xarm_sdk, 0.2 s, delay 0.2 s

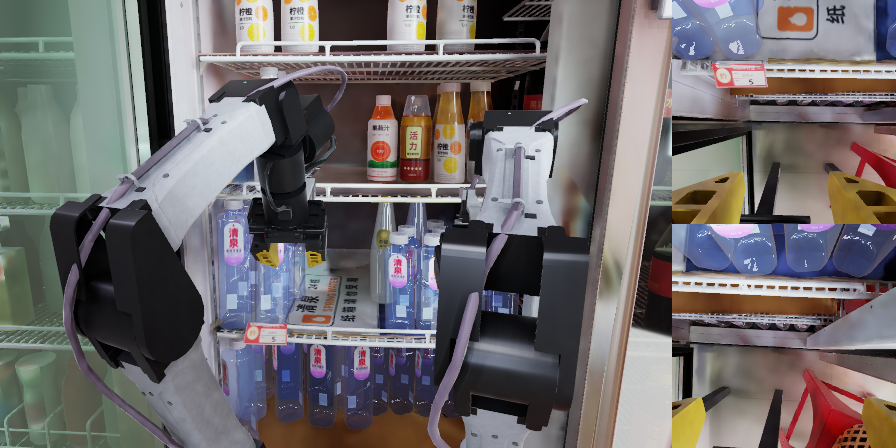R 205 -174 419, 50 3 -87, 6 -100 0, 81. L 205 94 452, 50 1 -87, 3 -100 0, 43. Camera -432 -16 651, 97 7 -22, 8 -100 0
right.set_servo_cartesian([205.4, -173.7, 419.0, 179.9, -29.9, 3.7])
right.set_gripper_position(729)
left.set_servo_cartesian([204.9, 94.4, 451.8, 179.8, -29.7, 1.7])
left.set_gripper_position(385)

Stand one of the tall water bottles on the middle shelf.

right.set_servo_cartesian([228.5, -147.8, 372.3, 178.3, -34.9, 3.2])
right.set_gripper_position(722)
left.set_servo_cartesian([220.1, 108.1, 523.8, 175.0, -42.1, 4.5])
left.set_gripper_position(0)
